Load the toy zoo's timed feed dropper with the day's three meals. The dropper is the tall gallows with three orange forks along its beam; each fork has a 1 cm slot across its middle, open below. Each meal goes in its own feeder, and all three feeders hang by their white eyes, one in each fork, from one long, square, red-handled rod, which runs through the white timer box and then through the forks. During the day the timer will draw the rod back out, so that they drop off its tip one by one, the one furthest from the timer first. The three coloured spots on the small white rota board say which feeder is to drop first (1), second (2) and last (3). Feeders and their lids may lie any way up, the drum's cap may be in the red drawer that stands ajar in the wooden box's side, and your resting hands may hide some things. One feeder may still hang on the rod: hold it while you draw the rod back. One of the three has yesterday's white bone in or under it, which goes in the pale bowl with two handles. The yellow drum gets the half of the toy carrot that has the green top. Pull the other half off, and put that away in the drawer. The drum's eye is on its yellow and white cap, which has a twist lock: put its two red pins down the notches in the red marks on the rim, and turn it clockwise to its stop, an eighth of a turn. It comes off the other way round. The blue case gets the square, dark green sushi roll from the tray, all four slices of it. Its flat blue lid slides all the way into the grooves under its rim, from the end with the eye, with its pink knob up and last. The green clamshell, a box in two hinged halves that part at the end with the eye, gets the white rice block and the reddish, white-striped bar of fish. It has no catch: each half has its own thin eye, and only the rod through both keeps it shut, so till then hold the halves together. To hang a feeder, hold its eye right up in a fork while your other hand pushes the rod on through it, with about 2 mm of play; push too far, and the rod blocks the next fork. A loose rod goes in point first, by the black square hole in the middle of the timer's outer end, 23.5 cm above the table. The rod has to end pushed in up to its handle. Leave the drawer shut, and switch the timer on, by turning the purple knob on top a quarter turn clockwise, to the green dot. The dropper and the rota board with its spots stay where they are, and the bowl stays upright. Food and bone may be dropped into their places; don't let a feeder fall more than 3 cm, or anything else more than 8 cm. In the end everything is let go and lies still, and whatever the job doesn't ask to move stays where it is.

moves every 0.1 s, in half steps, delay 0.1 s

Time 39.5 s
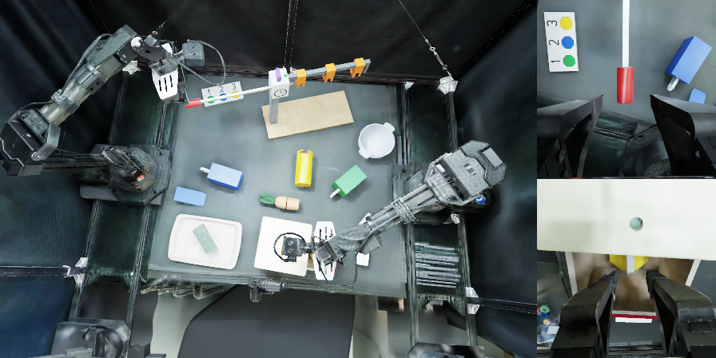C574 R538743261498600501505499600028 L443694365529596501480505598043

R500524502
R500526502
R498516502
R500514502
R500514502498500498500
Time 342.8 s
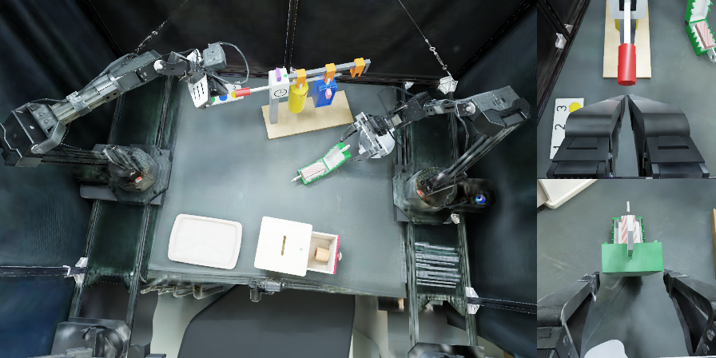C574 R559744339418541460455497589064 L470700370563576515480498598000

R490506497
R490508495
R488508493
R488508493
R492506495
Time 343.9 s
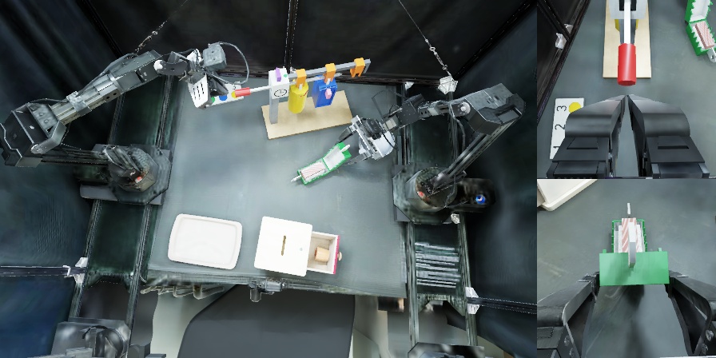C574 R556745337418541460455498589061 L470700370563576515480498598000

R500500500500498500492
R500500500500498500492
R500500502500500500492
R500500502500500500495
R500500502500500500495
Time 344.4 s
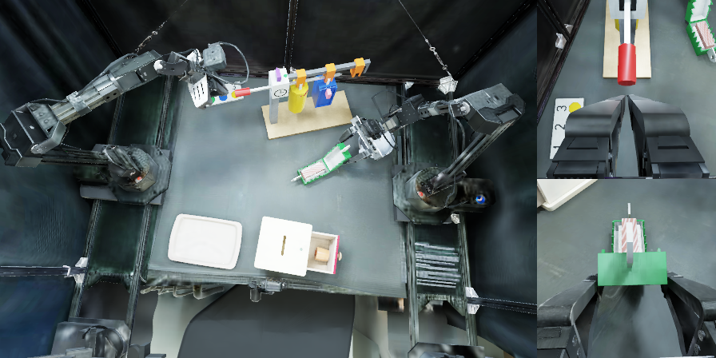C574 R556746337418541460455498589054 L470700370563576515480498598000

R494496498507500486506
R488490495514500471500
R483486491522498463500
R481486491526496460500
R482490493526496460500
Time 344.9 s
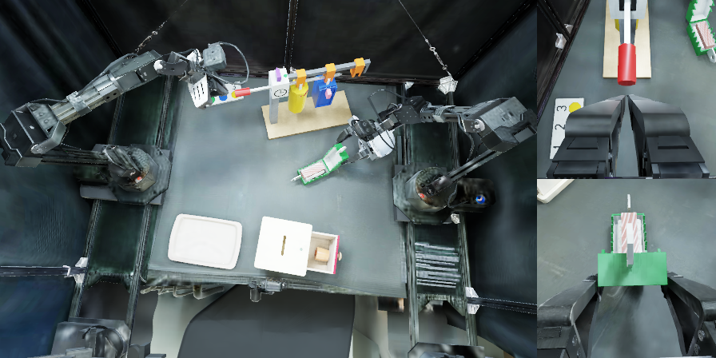C574 R554744336426557464456500590054 L470700370563576515480498598000

R480490493526496460500
R478492493526494460500
R478494493526494460500
R480496493526494460500
R478496493526494460500
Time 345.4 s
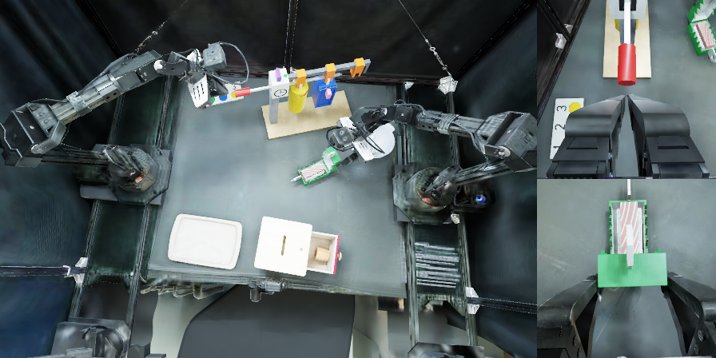C574 R550742334449582474456501590054 L470700370563576515480498598000

R478498495526494460500
R478502495526494460500
R476502496526494460500
R476502498526494460500
R474504498526496460500
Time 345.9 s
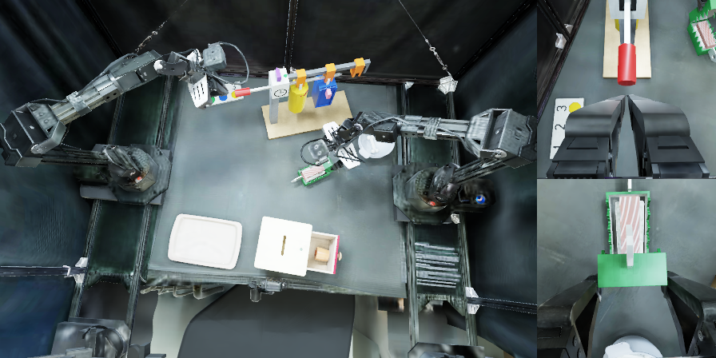C574 R546742332478597488455500589054 L470700370563576515480498598000

R474504498524496460500
R476506498524496460500
R476508498524498460500
R476508500524498460500
R476510500524498460500
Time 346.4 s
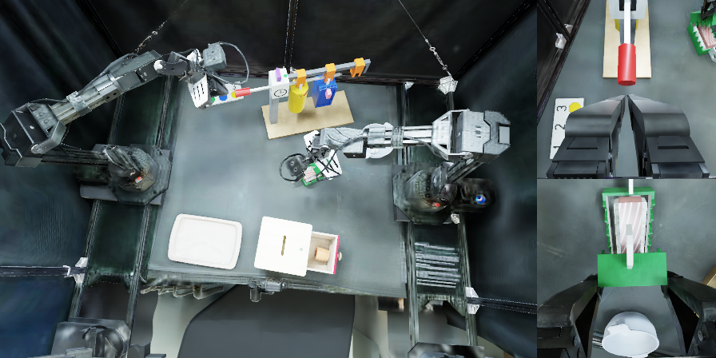C574 R542744329510599504454501589054 L470700370563576515480498598000

R478512499524500460500
R476512500524500462500
R478512501522500463500
R480512501522500463500
R482512503520502467500
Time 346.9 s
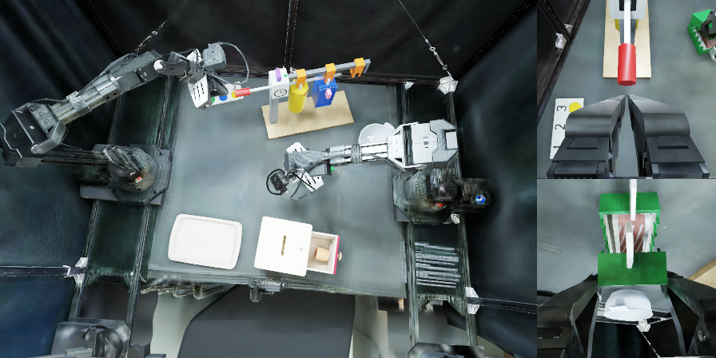C574 R539748328541589520453502588054 L470700370563576515480498598000

R482508503518500473500
R482504503517500477500
R482504503515500479500
R482502503515500481500
R482502503515500481500
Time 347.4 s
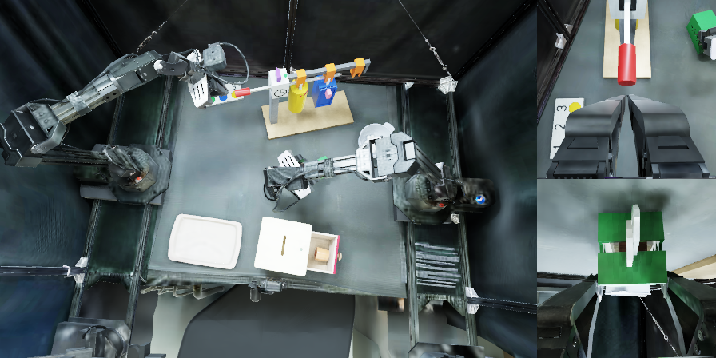C574 R538751327562573530453503588054 L470700370563576515480498598000

R484498501511500489500
R486494503506500498500
R486492505
R486492503502500506500
R486494503503500508500
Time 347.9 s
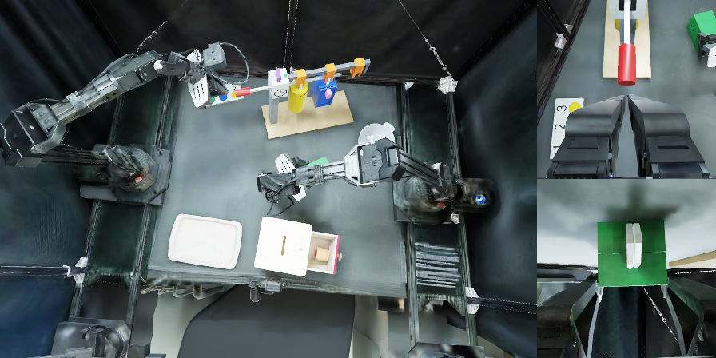C574 R537752327569565533454503589054 L470700370563576515480498598000

R486492503501500508500
R486494503501500508500
R486494505501498508500
R486494505501498508500
R486492503501500508500
R486492503501500508500
R486494505501500508500
R486494505501498508500
R486494505501500508500
R486492503501500508514
R486494505501500508511
R486490505503500508508
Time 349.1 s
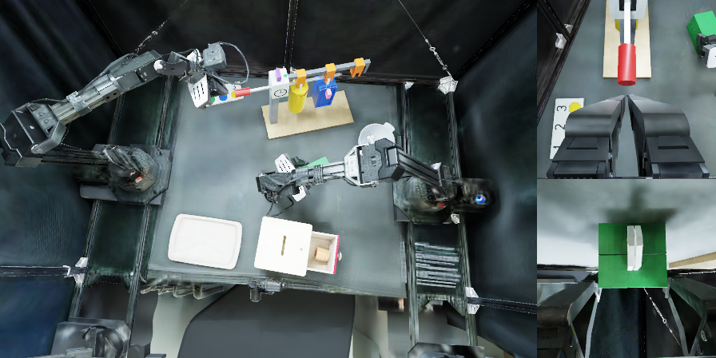C574 R537753327569565533454503589060 L470700370563576515480498598000

R486488505503500508500
R486488505503498508500
R486488505501500508500
R492492503495500518500
R496498502490500529500
R494492504486502539500
R490484507485502543500
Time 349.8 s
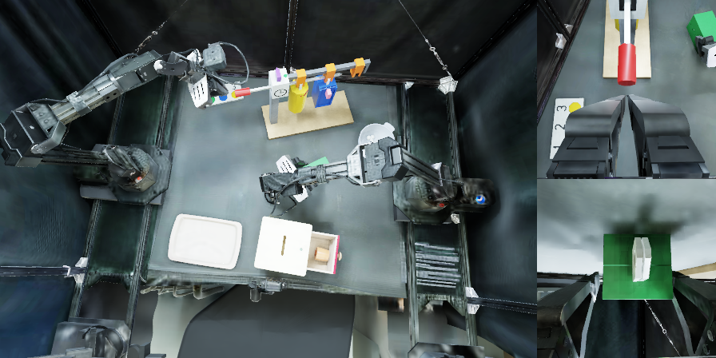C574 R538755326564571531453504588064 L470700370563576515480498598000

R491482509483502545500
R491484509483502545500
R491486509483502545500
R489486509483502545500
R491488511483502545500
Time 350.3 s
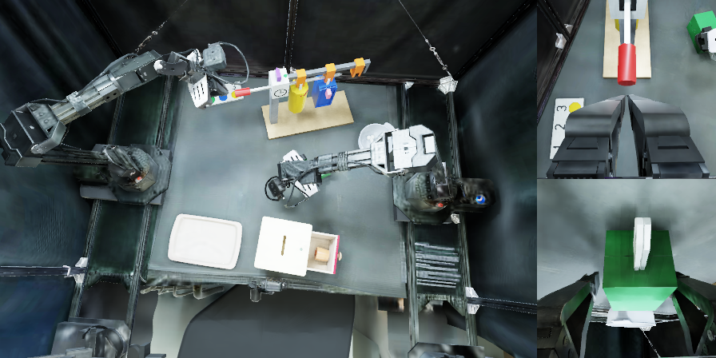C574 R538757326542589519453503588064 L470700370563576515480498598000

R491490509483502545500
R493492508483500545500
R491492509483500545500
R493494508485502545500
R493494508485504543500
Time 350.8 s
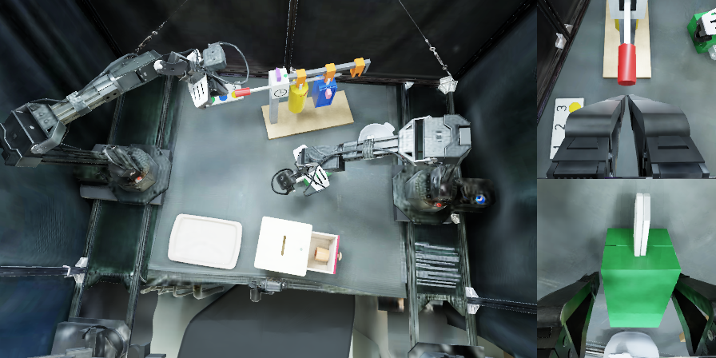C574 R539759326515599506452502588064 L470700370563576515480498598000

R491490509490504531500
R491488509495502518500
R488484507501502510500
R489484509503502508500
R486484507503500508500
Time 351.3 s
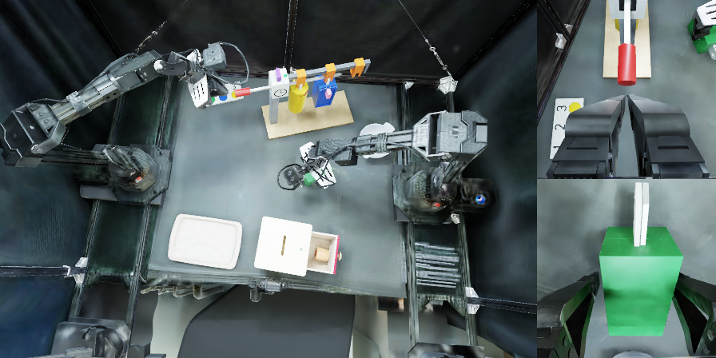C574 R540760326502600499452502588064 L470700370563576515480498598000

R489484509503502508500
R489484509503502508500
R487482511503502508500
R489482511503502508500
R489482511503502508500
R487484509503502508500
R486484507503500508500
R487484509503500508500
R485480511503502508500
R485476511503502508500
R483472511503502508500
R479470513503502508500
R477472514503502508500
R477476512503500510500
R479478511503500510500
R481480511503502510500
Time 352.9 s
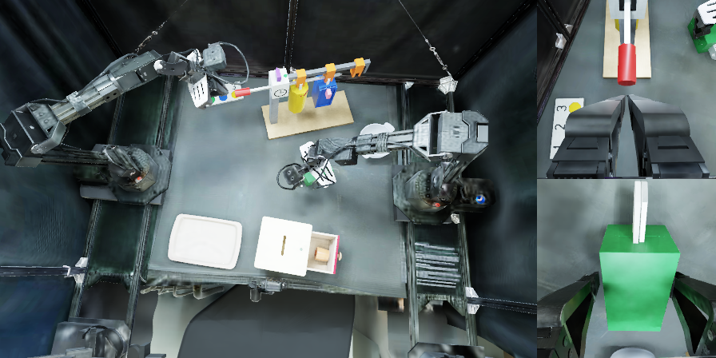C574 R540759326503600499452502588064 L470700370563576515480498598000

R481480511503502510500
R481480511503502510500
R481480511503500510500
R481480511503500510500
R483482511503502508500
R485484509500500506500
R487486509500500506500
R487486509502502506500
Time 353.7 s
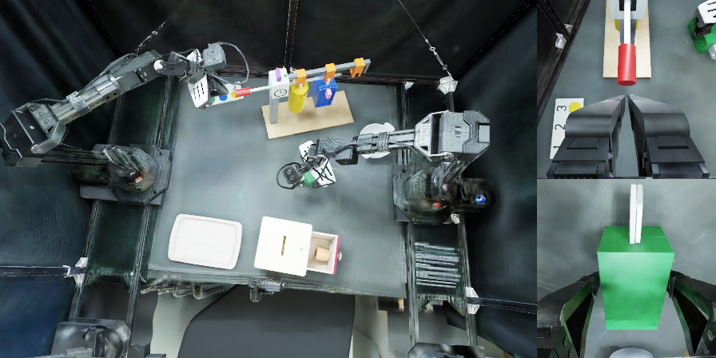C574 R539758327502600499452502588064 L470700370563576515480498598000

R487486509502502506500
R486486507502500506500
R486486507502502506500
R486486507502502506500
R486486507500500506500
R486486507500500506500
R484486507503502508500
R484486507503502508500
R486486507502500506500
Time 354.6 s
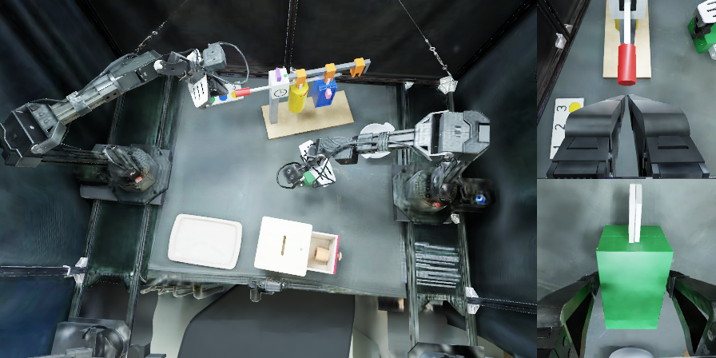C574 R539758327502600499452502588064 L470700370563576515480498598000

R488488507
R488488507
R486486507500502506500
R486488507500502506500
R486486507502502506500
R486486507502500506500
R486488507502500506500
R486488507502502506460
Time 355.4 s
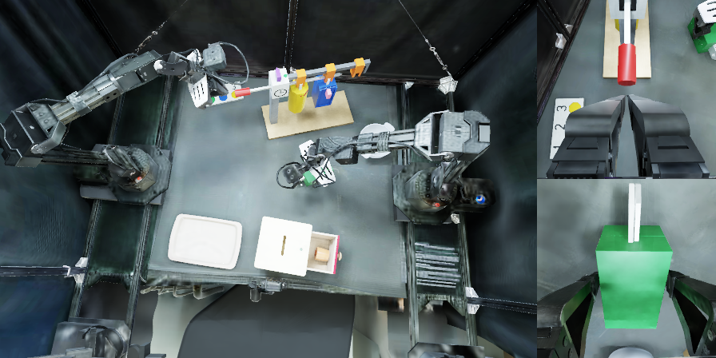C574 R539757327502600499452502588064 L470700370563576515480498598000

R486488507502502506460
R486488507500500506460
R486486507500500506460
R486486507502502506460
R486488507502502506490
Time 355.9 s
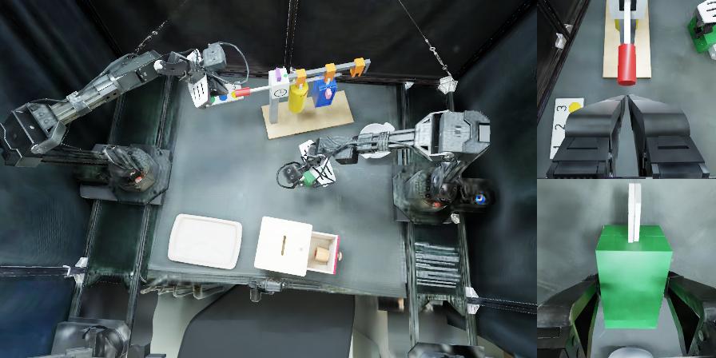C574 R539757327502600499452502588055 L470700370563576515480498598000

R486488507502500506490
R486488505500500506490
R486486507500502506490
R486486507502502506490
R486488507502502506490
R486488507502500506490
R486488505500500506490
R486488507500502506490
R486488505502502506490
R486486507502502506490
R486488505502500506490
R486488507500500506490
R488488507500500506490
R486488507502502506490
R486488507502502506490
R486488507502500506490
R486486507500502506490
R486488507500502506490
R488488505502502506490
R486486507502502506490
R486488507502500506490
R488488507502500506490
R486486507500500506490
R486468507500500506490
R486448505502502506490
R485436517503504510490
R486434525503508514490
R489442545504518526490
R490448561502526534490
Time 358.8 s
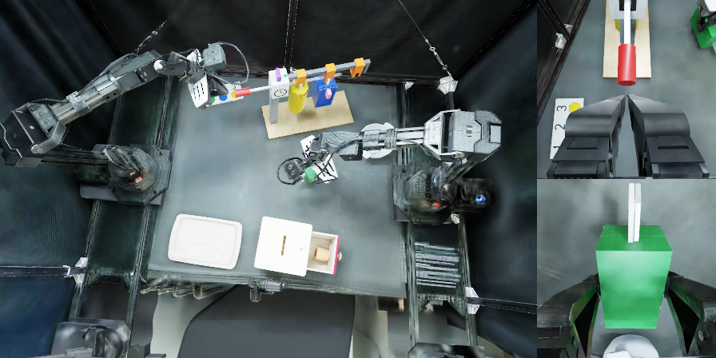C574 R539750329499600499455500589055 L470700370563576515480498598000

R498456560502530538490
R505462554502532538490
R505464540502530538490
R506466534500530538490
R506466528500532538490
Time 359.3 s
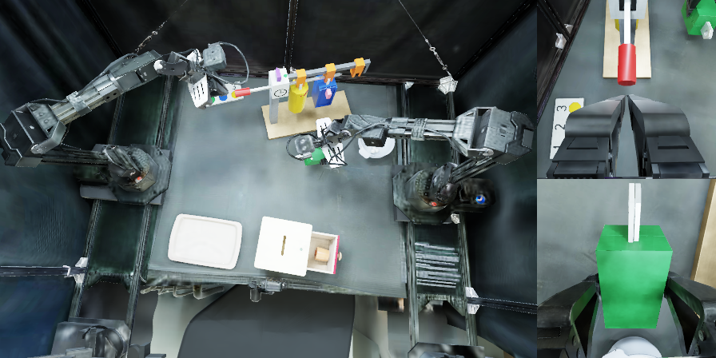C574 R540743339474597503475491596055 L470700370563576515480498598000

R506468526501532540490
R507468522500532538490
R507468522500532538490
R509470519500532538490
R509472519500534538490
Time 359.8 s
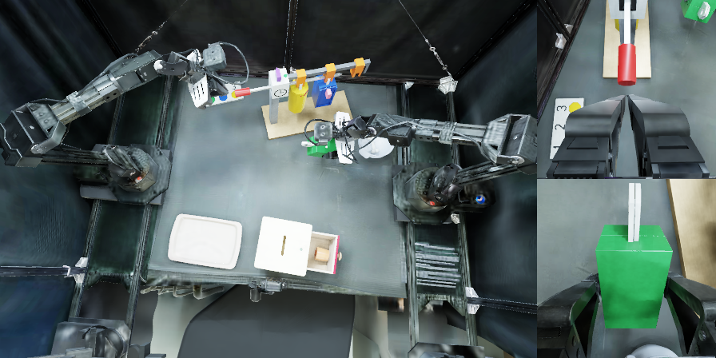C574 R542737342451587511500488599055 L470700370563576515480498598000

R513474517500534536490
R513476519500534534490
R517478523500536534490
R520480525500538532490
R522482529500538530490
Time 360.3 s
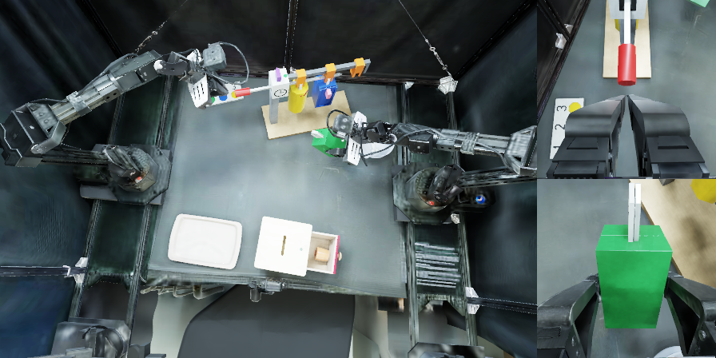C574 R546733344435573524526492596055 L470700370563576515480498598000

R524484529500538530490
R526484532502538528490
R530488536502540526490
R535492542501542522490
R539496546501546520490
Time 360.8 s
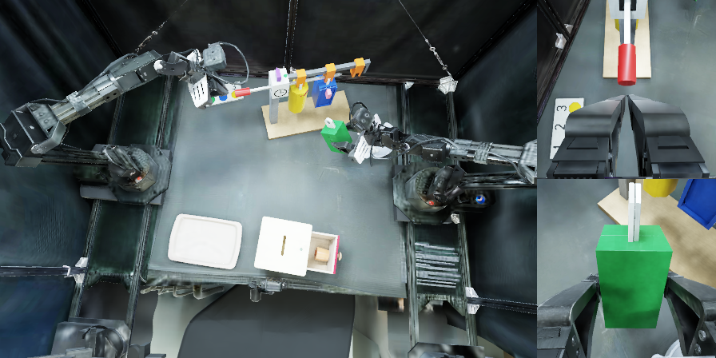C574 R552730349430559542552501586055 L470700370563576515480498598000

R541500549499548516490
R541500551499548514490
R539502552503546510490
R539508554504544506490
R534512558504544498490
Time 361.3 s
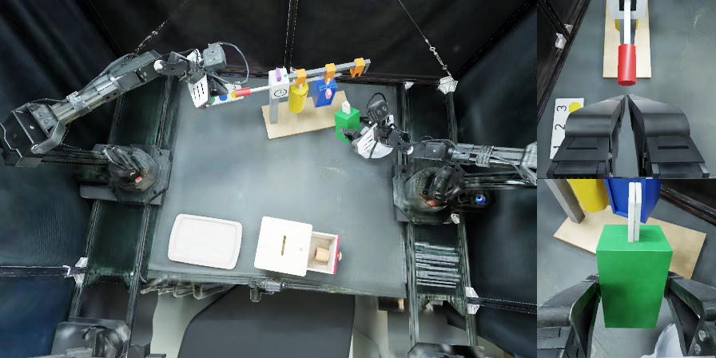C574 R561730360443551564578508562055 L470700370563576515480498598000

R530512560504544496490
R518506559506538494490
R506500556506532494490
R497500550505524492490
R493500549505522492490
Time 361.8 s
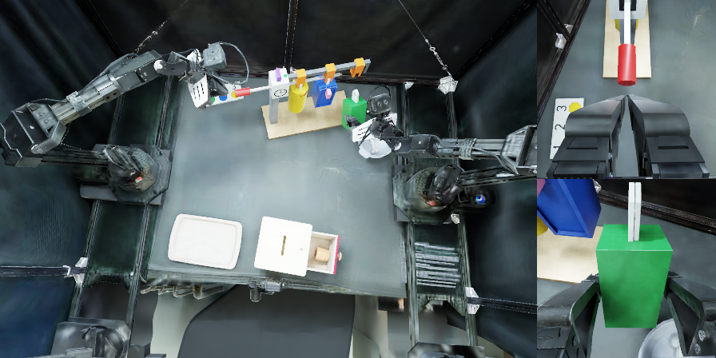C574 R567733371466552578593504537055 L470700370563576515480498598000

R491500549505520492490
R489500549507518492490
R491490545505514492490
R492482539506512494490
R494462528504508496490
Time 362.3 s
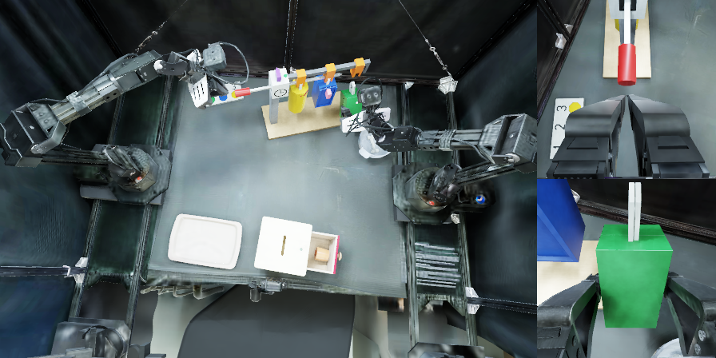C574 R566734379479552583597498526055 L470700370563576515480498598000

R495448518
R497456514
R497470512504502506490
R497482510504502504490
R497484510
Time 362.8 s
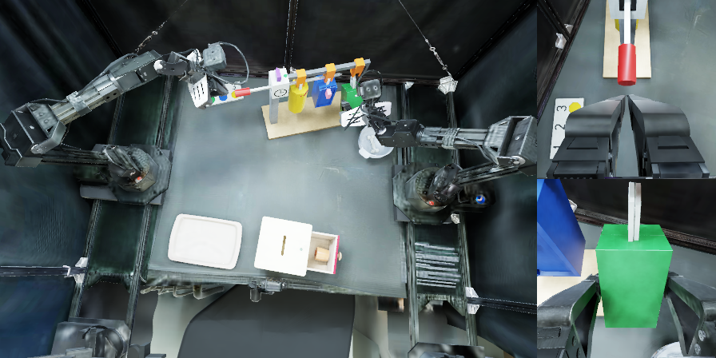C574 R566730380482553583597496524054 L470700370563576515480498598000

R495484510
R495484510
R497486510
R495484510
R497486510
R495484510
R495484510
R497484510
R495484510
R497484510
R493474510 L504510502
R491464513504502500490 L510518503
R491456513 L514528503
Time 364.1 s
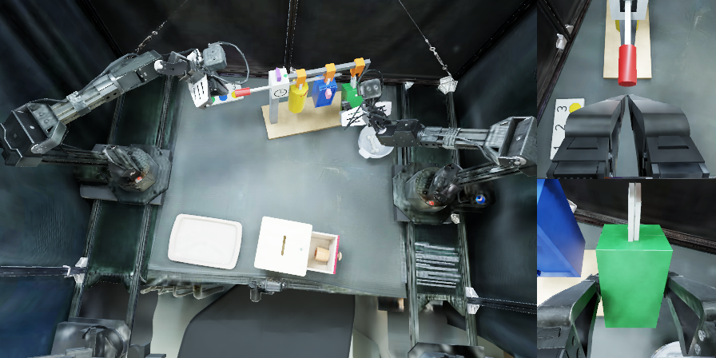C574 R566729381482554583597495524054 L471700371563576515479498598000

R493454512 L516532501
R495454510 L512524497
R495454508 L506514496
R493466516520500505490 L500508496
R494478524535500508490 L500508496
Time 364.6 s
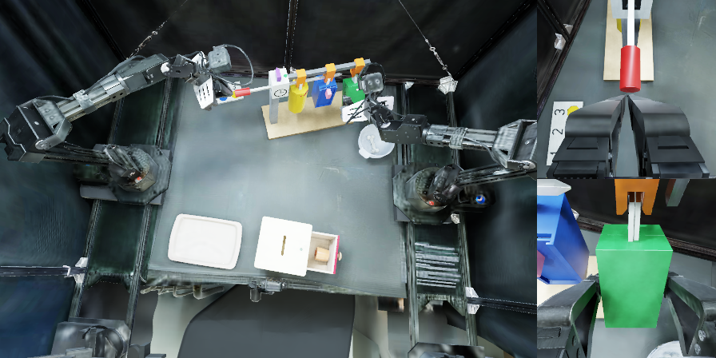C574 R565722381483552583597495523054 L473703371563576516478498598000

R494490528543500507490 L500508496
R496492532546500503490 L500508496
R495490522534498500490 L500506496
R495486522532498500490 L500506496
R493484522532498504490 L500506496
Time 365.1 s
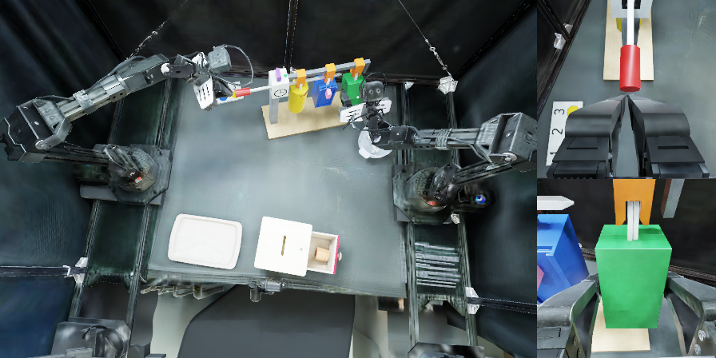C574 R564722386481530593598496521054 L473704371563576516479498598000

R493484522534500504490 L500506496
R491480523536500504490 L500506496
R491476523536498506490 L500506496
R493476520534498506490 L500506496
R495480514522498505490 L500506496
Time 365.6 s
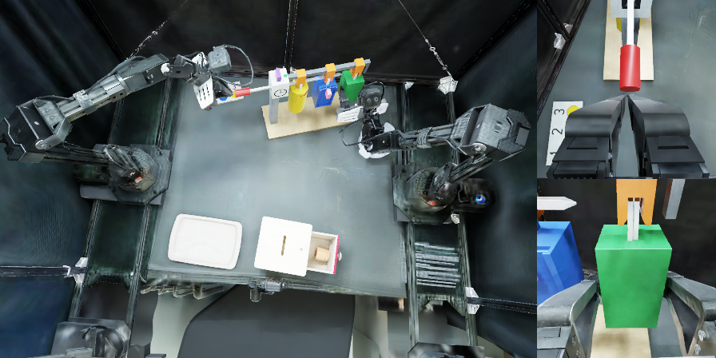C574 R563722389481511598598495520054 L473704371563576516479498598000

R497480510514500503490 L500506496
R496480506510500501490 L500504496
R496482506508500501490 L502502496
R496482506508500501490 L502502496
R496482506508500503490 L500504498
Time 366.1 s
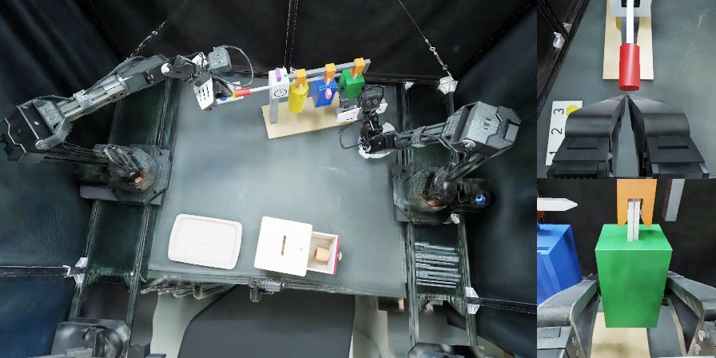C574 R563722390480506598598494520054 L473704371563576515479498598000

R496482506508500503490 L500504498
R496482506508500503490 L500504498
R496482506506500504490 L500504498
R496482506506500504490 L500504498
R496482506506500504490 L500504498
R496482506506500504490 L500504498
R496482506506500504490
R496482506506500504490 L516502501
R496482506506500504490 L530502506
R496482504506498504490 L543496509
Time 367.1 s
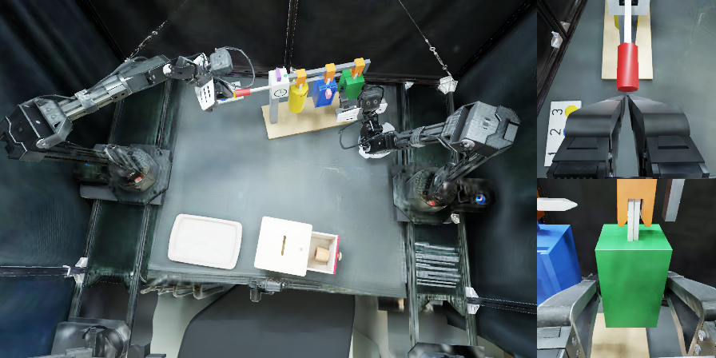C574 R563722390480505598598493520054 L474705371563577515480498598000

R496484504506500504490 L545490511
R496488504 L535486510
R498488502 L529486508
R498488502 L529484508
R498488502 L522482507
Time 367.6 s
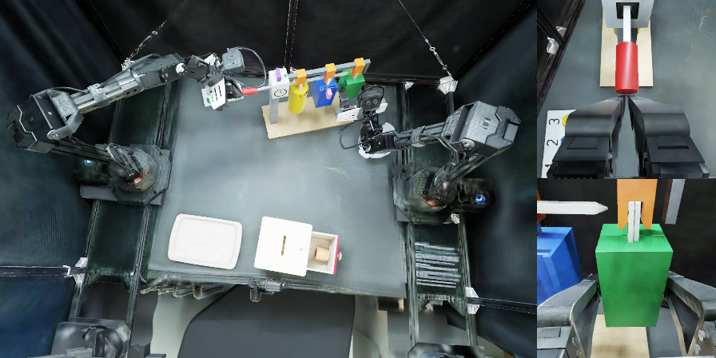C574 R563721390480504598598494520054 L480707372562578514480498598000

R498488502 L520484507
R498488502 L522482507
R498488502 L522484507
R498488502 L522484507
R498488502 L522484507
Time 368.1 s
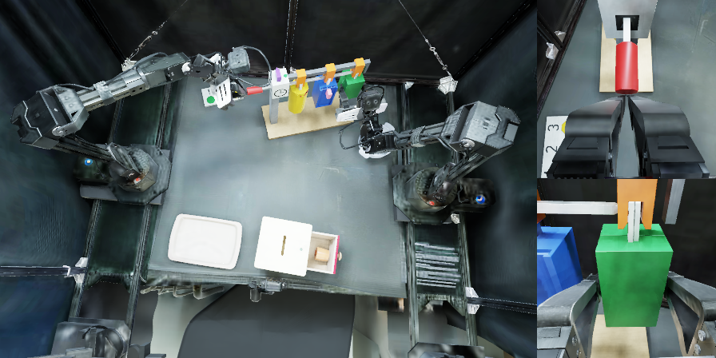C574 R563721390480504598598494520054 L483707373562578514480498598000

R496488502 L522482507
R498490502 L516484507
R496490502 L512484505
R496490502 L508482503
R496490502 L508484503
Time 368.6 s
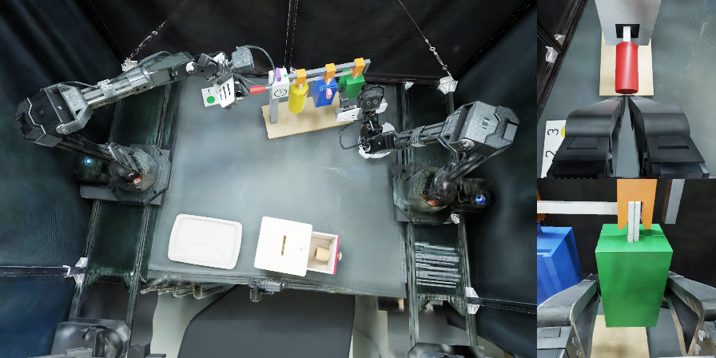C574 R563721390480504598598494520054 L485707373562578514480498598000

R498490502 L508484503
R498490502 L508484503
R498490502 L508484503
R498490502 L508484503
R498490502 L508484503
R498490502 L506484504
R498490502 L506486504
R498492502 L502494500
R498492502
R498492502
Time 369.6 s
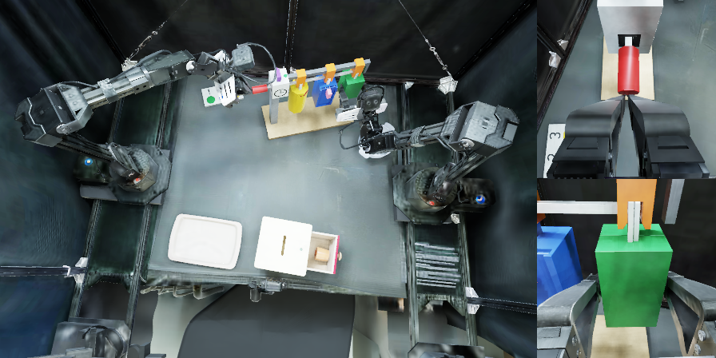C574 R563721390480504598598494520054 L486705374563576515480498598000

R498492502
R498492502 L506498500
R498492502 L510498501
R498492502 L514498503
R498492502 L516502503
R498492502 L510504501
R496492502 L504506502
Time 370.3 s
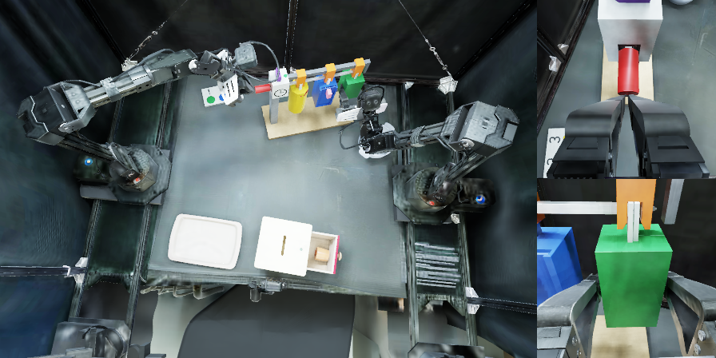C574 R563721390480504598598494520054 L489704374563576515479498598000

R496492500 L502506500
R498494500 L500504502
R498494500 L500504502
R498494500 L500504502
R498494500 L500504500
R498492502 L500504500
R498494500 L500504502
R498494500 L500504502
R498494500 L500506500
R498494500
R498494500 L500506500
R498494500502500500514 L500506500500500502536
R498494500502500500511 L500504500500500502536
R496496500500498500510 L500504500500500502526
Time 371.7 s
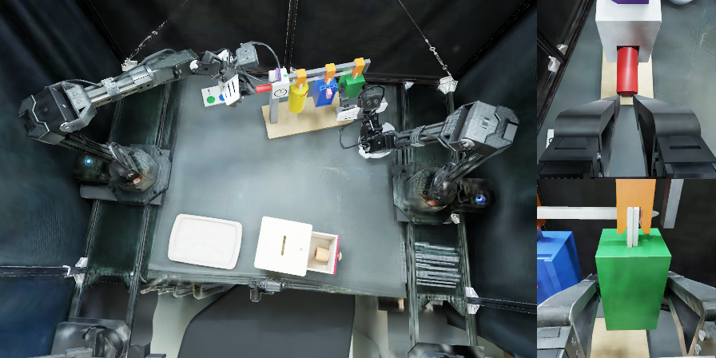C574 R563717391481499598598496519059 L489704374563576515480498598019

R508542494485498491500 L498502502500498500507
R511556491481500489500 L496502502
R509560489481500489500 L496502502
R509560489481500487500 L494504500
R514560471481500487500 L482490497
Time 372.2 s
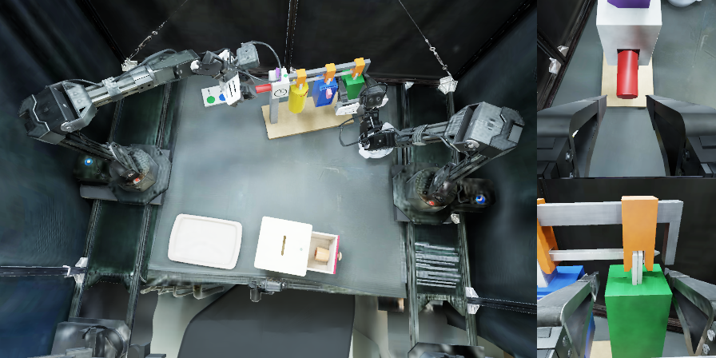C574 R561712392480493598598498520064 L490704374564576516479498598035

R519562453479500489500 L470474494
R520562437479498487500 L464458494496494504500
R520564431479498487500 L464448498492488505500
R522564432481498485500 L480450505486476505500
R526564432481498485500 L495454510482468505500
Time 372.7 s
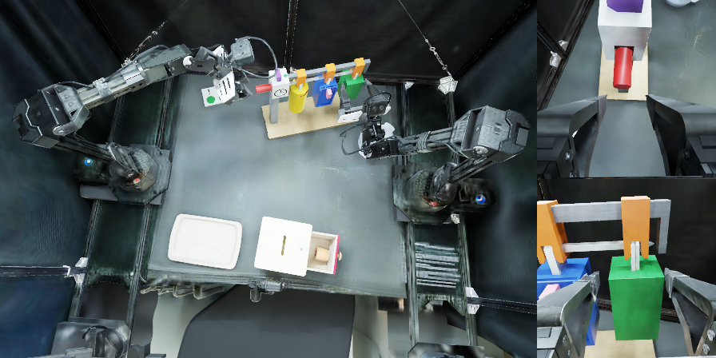C574 R563711384481493598598500519064 L486697372562577515475502597035

R521568424479494483500 L507460512480466507500
R517572417475492482500 L515470511479466509500
R510578411471488482500 L516478507481472509500
R506582409469484480500 L514482507485476509500
R506584409471482480500 L512482507486476507500
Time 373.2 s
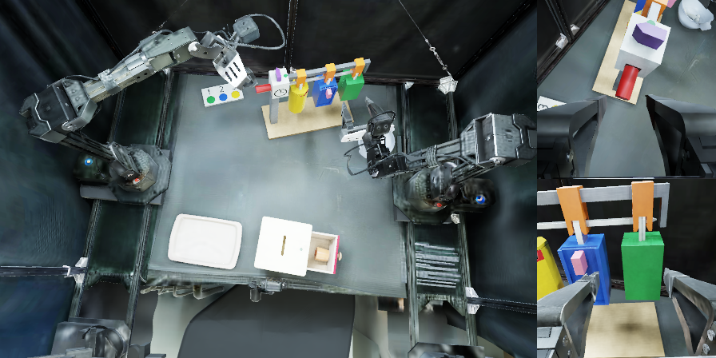C574 R563714369477498597597502523064 L488689374555582517450516585035

R508582409471480478500 L512484507486476507500
R510582409471480478500 L512484507486478507500
R510580409473478478500 L512484507486478507500
R516572437479484477500 L506492504492486506500
R518572439480482475500 L504490504492484506500
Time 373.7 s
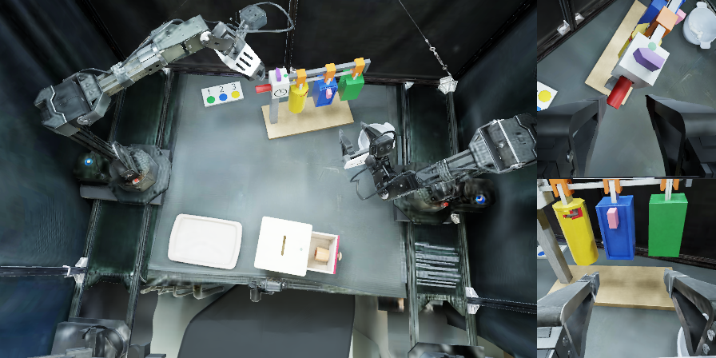C574 R559719350464510593593504536064 L492685375549586516435523573035

R520574431480480475500 L506488504490480507500
R515576415478474473500 L508486505488478507500
R518568441484480475500 L504490504492486505500
R520566443486480475500 L504492504492484505500
R524568432486478475500 L506488504490480505500
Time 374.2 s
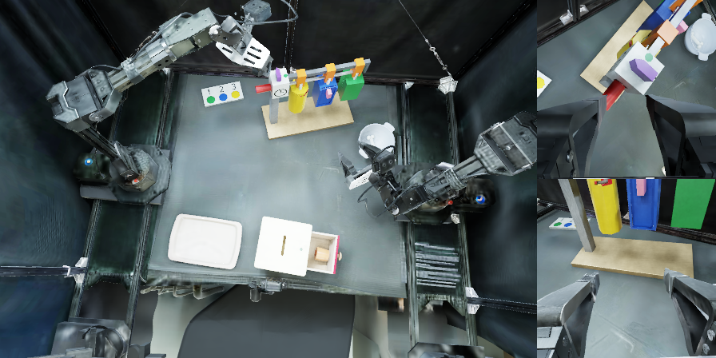C574 R558723337453519586588505547064 L495683376544588516425527561035

R521570417484472475500 L506486504488478507500
R522562442488478475500 L502490504492484506500
R523562444490478475500 L500490504494484506500
R524562434490476477500 L502490504492480506500
R523564416490470475500 L504488504488476507500
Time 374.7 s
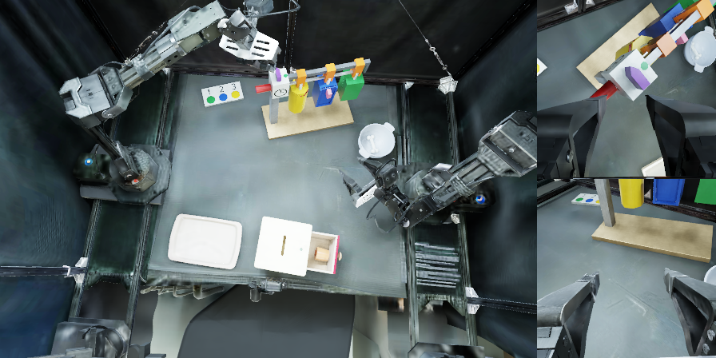C574 R558727323442527577580505559064 L498680376540591515416529547035

R522558442492478476500 L500492504492484505500
R523558444495478478500 L498490502494484504500
R524558436495476478500 L500488502492480505500
R525560418494468476500 L502488502490476507500
R525556444497478478500 L498492502494484506500
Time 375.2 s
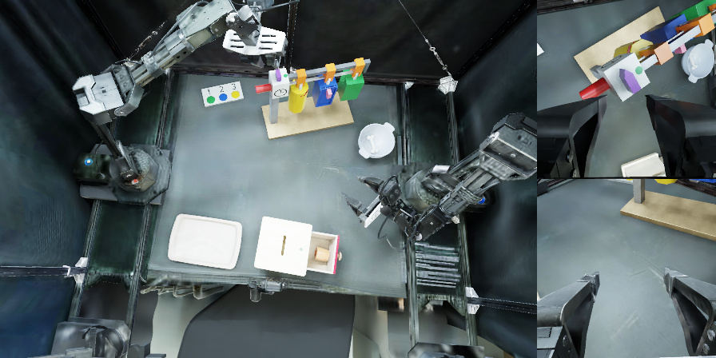C574 R558730307431533564569506572064 L500678376536592513410530530035

R527556446501478480500 L496492502494484506500
R528560438501476478500 L496490502492478505500
R529560420499468478500 L498490502490474505500
R527554448501478480500 L496492502494484504500
R527556450503478482500 L494492502494482506500
